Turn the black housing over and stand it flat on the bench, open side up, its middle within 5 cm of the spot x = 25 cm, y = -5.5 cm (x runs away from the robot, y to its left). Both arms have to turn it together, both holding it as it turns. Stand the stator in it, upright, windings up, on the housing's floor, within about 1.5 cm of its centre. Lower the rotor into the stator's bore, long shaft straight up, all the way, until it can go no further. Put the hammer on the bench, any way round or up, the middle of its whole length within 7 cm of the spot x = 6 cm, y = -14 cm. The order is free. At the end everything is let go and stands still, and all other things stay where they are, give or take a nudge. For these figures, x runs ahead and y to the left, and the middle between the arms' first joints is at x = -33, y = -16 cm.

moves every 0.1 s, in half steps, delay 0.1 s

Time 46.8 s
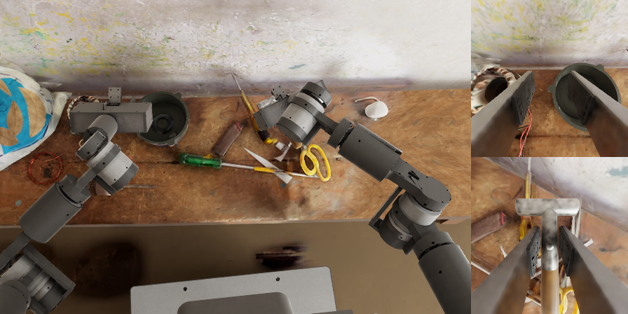C570 R522782379483594531586499550021e584713308 L435767381498577564600501501038e398731281

R283524290500430500490e421508468
R316524282498434500490e427508466
R393516348498456500490e454504475
R457506435500482500490e481502490
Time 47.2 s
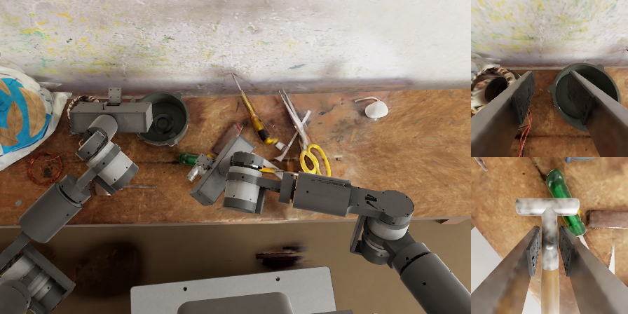C570 R480787335470594517552501586021e569714303 L435767381498577564600501501038e398731281

R495502489
hold
hold
hold
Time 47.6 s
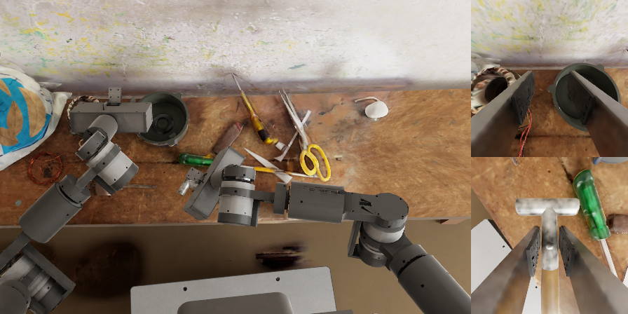C570 R480787334470594517551500586021e568715301 L435767381498577564600501501038e398731281

hold
R500512500
R500522500
R500526500
R500526500
R500522500e500496502
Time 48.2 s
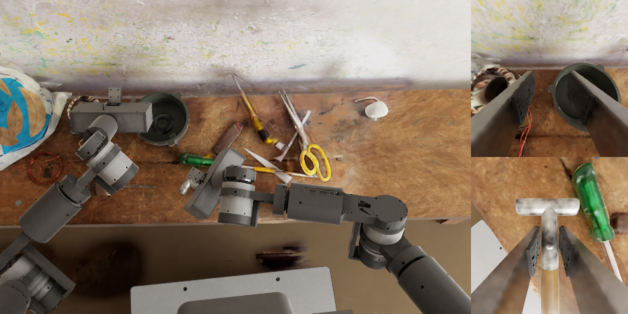C570 R480791335470594518552500586021e568715301 L435767381498577564600501501038e398731281

R500520500e499492506
R500516502
R500512500
R500506500500500500522
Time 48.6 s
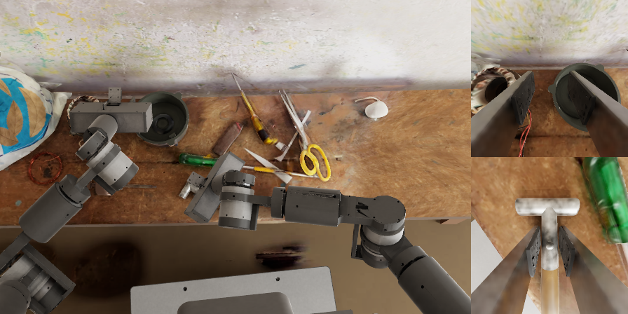C570 R480796333470594517551500586021e567716301 L435767381498577564600501501038e398731281

R500502500500500500522
R500500500500500500512
hold
hold
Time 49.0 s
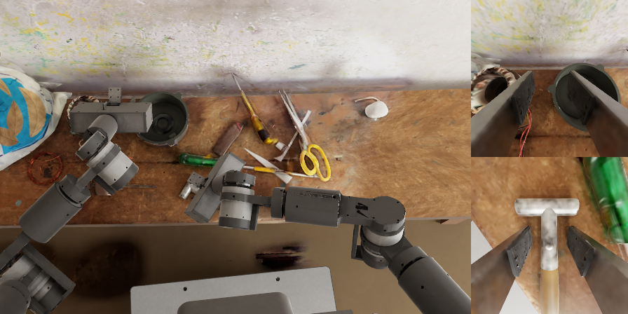C570 R480796334470594518551500586042e567716301 L435767381498577564600501501038e398731281

hold
R500490500
R500480500
R500476500
R500476500
R500476502500500500508
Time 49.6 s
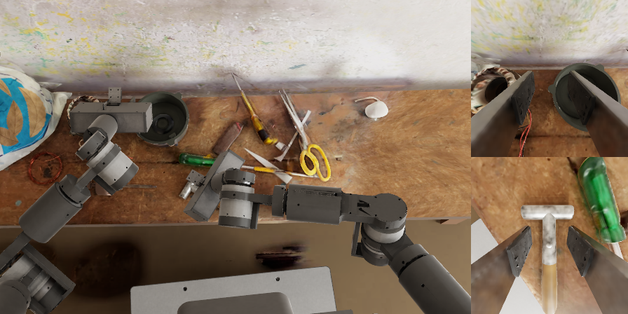C570 R480791334470594518551500586042e568714302 L435767381498577564600501501038e398731281

R500476500500500500508e505482513
R500476500500500500509
R500476502500500500508
R500476500500500500509
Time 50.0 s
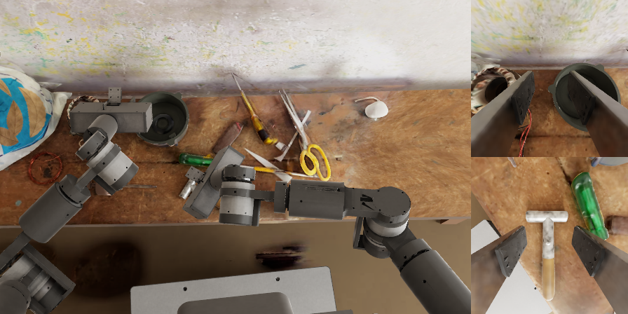C570 R480786334470594518551500586057e568711304 L435767381498577564600501501038e398731281

R500474500500500500507
R500486500
hold
hold
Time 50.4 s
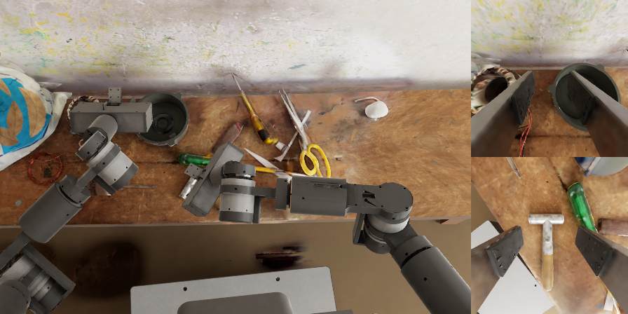C570 R480783335470594519551499586064e569709305 L435767381498577564600501501038e398731281

hold
R498500504500500502500e506502501
R494500517503502508500e514508503
R492500533506504517500e528516505
R493500550508506523500e540524504
R494496562509506527500e546530503
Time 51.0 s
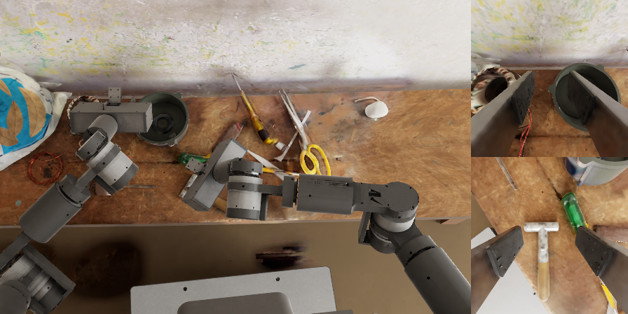C570 R478782340462590522553501585064e573712306 L435767381498577564600501501038e398731281

R497492568513506532500e554534500
R505486571517506534500e565536497
R513478570518504536500e571538493
R521472565520502536500e576538488
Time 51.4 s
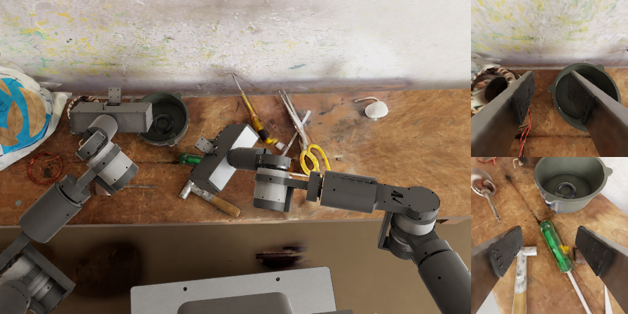C570 R478779356440572534555506583064e587720305 L435767381498577564600501501038e398731281

R531468553521500534500e578536482
R540464540521498534500e581534478
R545460527521496532500e579530474
R549462511521494526500e575524472
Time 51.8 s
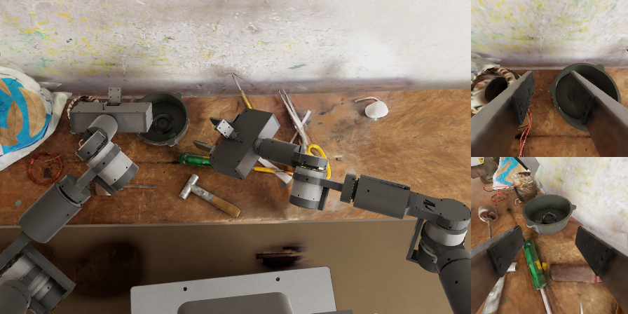C570 R485771365423548542552507585064e603726301 L435767381498577564600501501038e398731281

R549464497520492522500e570520469
R544468486518488520500e561514470
R540472480514488518500e553510473
R535478477513492513500e545506477
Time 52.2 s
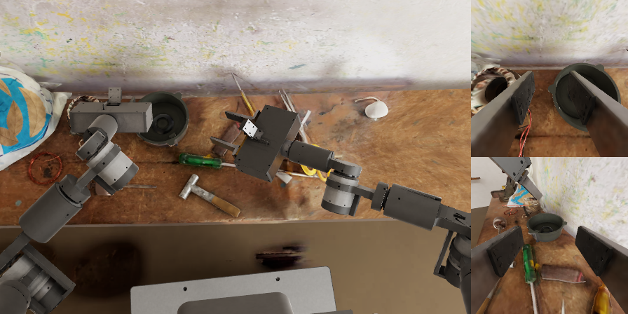C570 R494763363414530541544502590064e616730295 L435767381498577564600501501038e398731281

R526484481509494509500e532506481
R515494488504496504500e519500492
R506498497e506500497
hold
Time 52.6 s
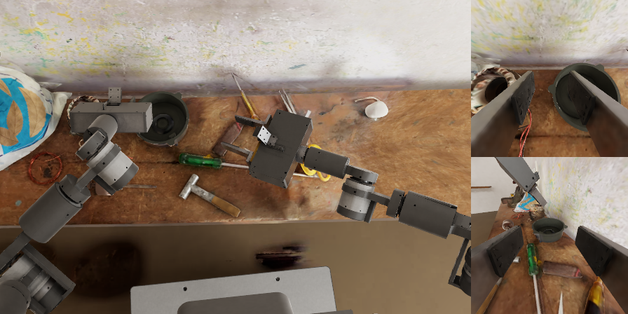C570 R498762360412525540542502591064e622731292 L435767381498577564600501501038e398731281

hold
hold
hold
L479498506498494502500e502496504
L426494514492476501500e506484515
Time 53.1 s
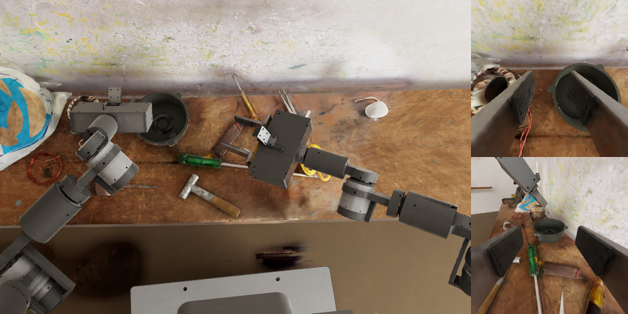C570 R498761360412524540542502591064e622731292 L434767381498577563600502501038e398730282

L378492515482456498500e512470523
L363494502475446493500e519460532
L383500480471450487500e519460528
L421504468473460485500e518464524
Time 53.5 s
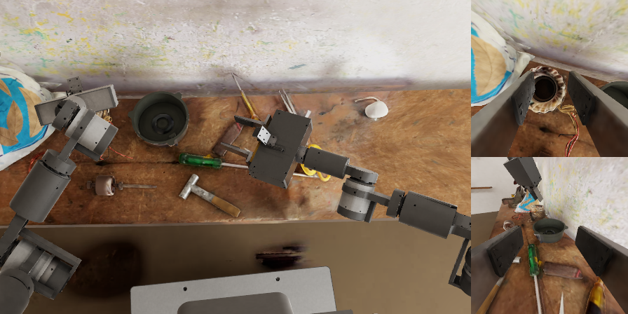C570 R498761360412524540542502591064e622731292 L409766382482586548594502533038e400724286

L461504474481476490500e512476515
L487502489492492497500e505490507
hold
hold
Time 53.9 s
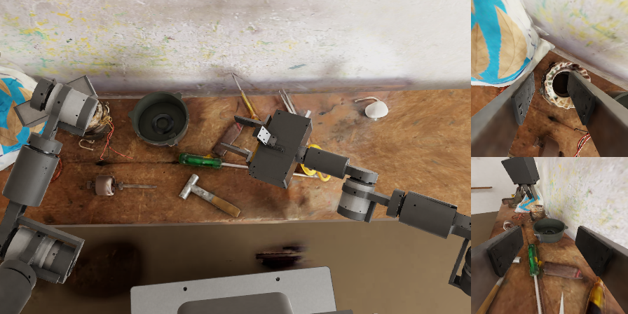C570 R498761360412524540542502591064e622731292 L401767378480591535588501547038e402720289

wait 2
L500526498e497512494
L499576494e492530479
L499588490e491534475
L497546492e493518487
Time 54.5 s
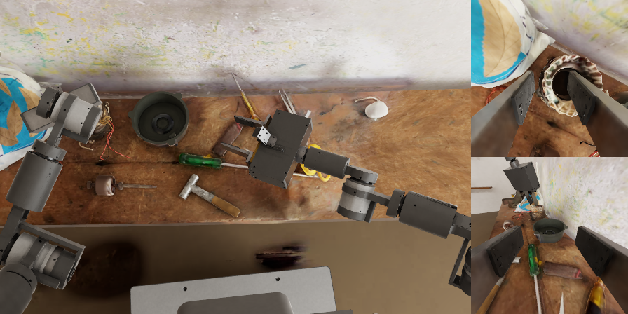C570 R498761360412524540542502591064e622731292 L402777377481592535588501547038e402723287

L498510498
hold
hold
hold
L500500500500500500462
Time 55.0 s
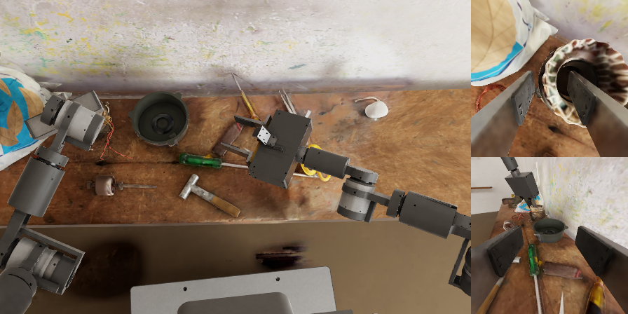C570 R498761360412524540542502591064e622731292 L402780376481592534588501547038e401725286

L500500500500500500462
L500500500500500500484
L500500500500498500486
L500500500500500500486
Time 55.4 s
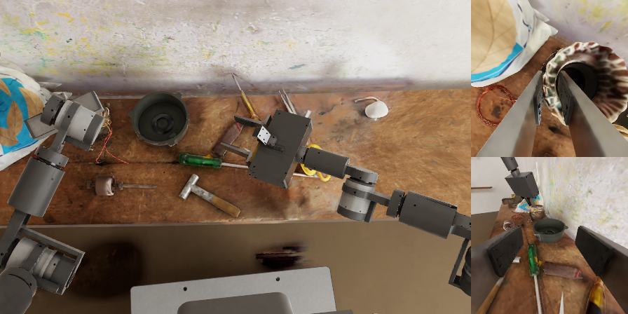C570 R498761360412524540542502591064e622731292 L401780376481592535588501547015e401725286

L500500500500500500486
L500490500
L500478500
L500474500
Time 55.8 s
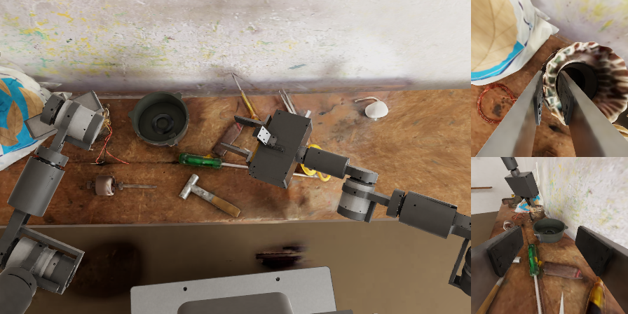C570 R498761360412524540542502591064e622731292 L401779375481592533588502547015e401725286

L500472504
L500474504
L500472502
L500470502e485488506
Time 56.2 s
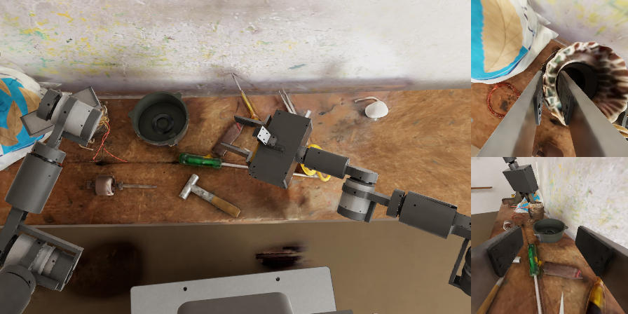C570 R498761360412524540542502591064e622731292 L401774375480592533588502547015e401723287

L502472504e485486508
L502472504
L504472502
L504472502
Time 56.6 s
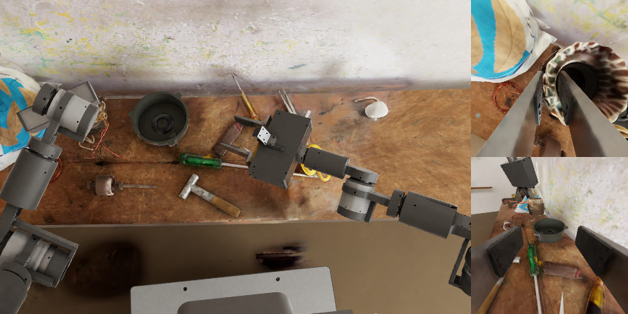C570 R498761360412524540542502591064e622731292 L402769376481592533588502547015e400721289

L506474503
L508474503
L508474503
L506482505
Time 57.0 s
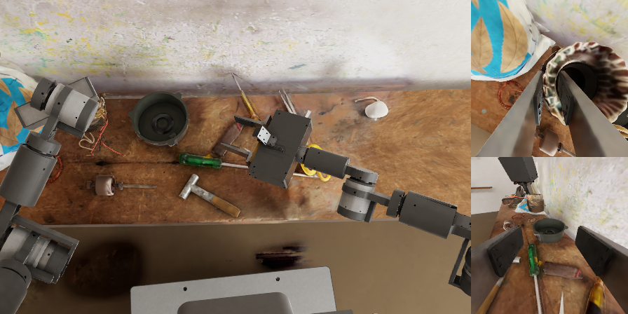C570 R498761360412524540542502591064e622731292 L403765376481592533588502547015e400719290

L502492504
Le490498501
Le490498499
hold
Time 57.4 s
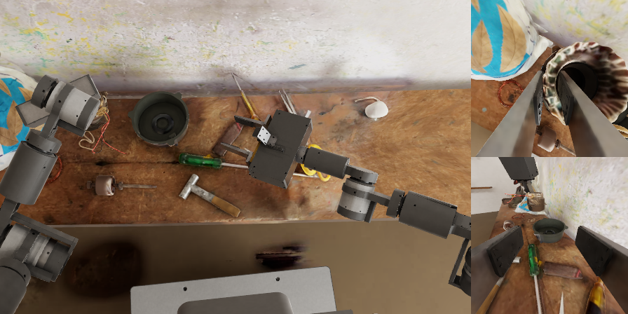C570 R498761360412524540542502591064e622731292 L404763376481592533588501547015e400717291

hold
hold
hold
hold
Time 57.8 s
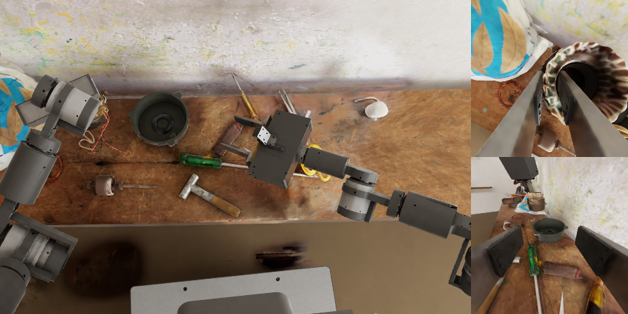C570 R498761360412524540542502591064e622731292 L404763376481592534588501547015e400717291

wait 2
L527500507500512498490e502496502
L594500522500540498490e513482511
L658500529500564500490e526466521
L685498521500574500490e534456526
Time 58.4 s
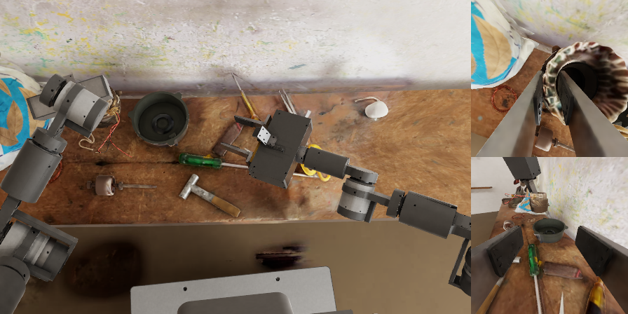C570 R498761360412524540542502591064e622731292 L417763379488592537596501528015e401715292

L662500507500566500490e532458521
L607500499500542500490e523472514
L540500498500516500490e510488505
L506498499
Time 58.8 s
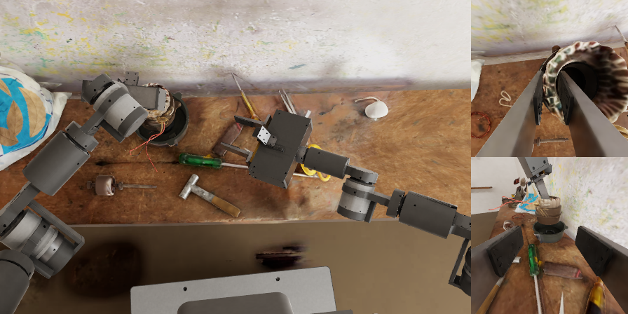C570 R498761360412524540542502591064e622731292 L445763381504592538599501488015e407708296

hold
hold
hold
hold
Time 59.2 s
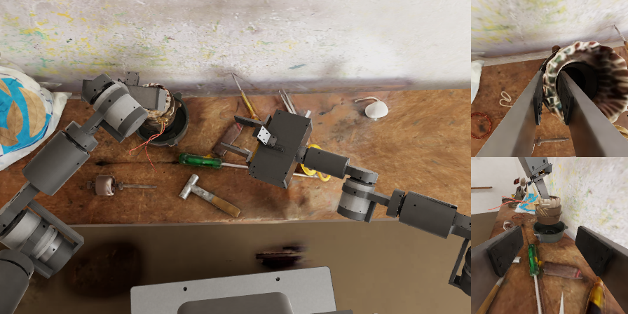C570 R498761360412524540542502591064e622731292 L445763381504592538599501488015e407708296

L504510500
L508518499
L506522499
L502524500
L500524500
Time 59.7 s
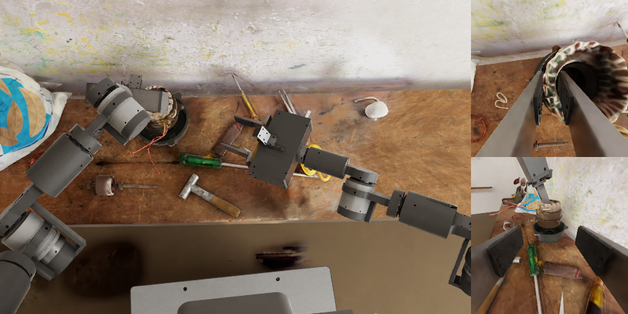C570 R498761360412524540542502591064e622731292 L446767381504592538599501488015e407709296

L500524498e492500499
L500524500e492500499
L500524500
L498524500
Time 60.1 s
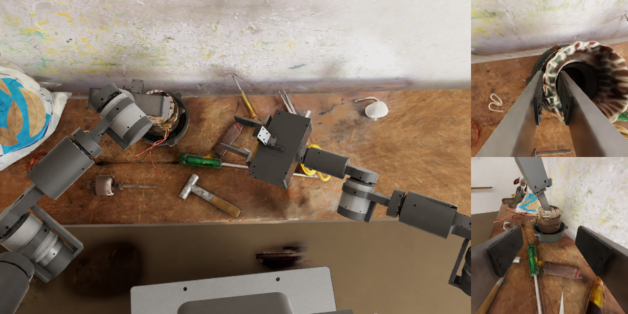C570 R498761360412524540542502591064e622731292 L446772381504592538599501488015e406710295

L500524500
L500520500
L500514500
L500512500
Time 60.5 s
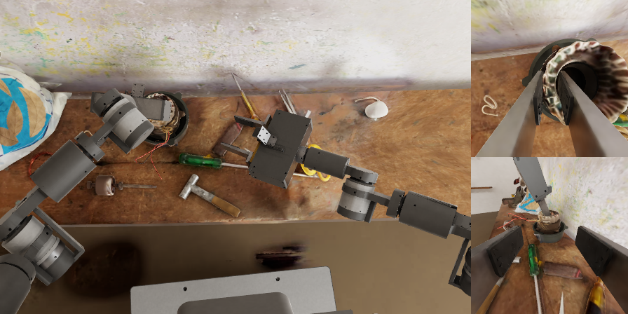C570 R498761360412524540542502591064e622731292 L446776381504592538599501488015e407712294

L500512500
L500514500
L500512500
L500506500500500500526
